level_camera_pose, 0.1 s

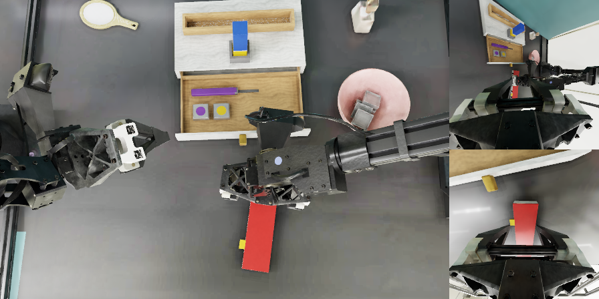R 44 785 108, 0 100 -1, 99 0 -15, 65. L -121 564 152, 65 64 40, 71 -71 -1, 41. Camera 804, -3 97 24, 100 4 0
R511696277500600499599500485065 L470641288565564540571429499041

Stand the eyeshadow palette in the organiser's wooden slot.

R512697276500600500599500486066 L470641288565564540570429499042
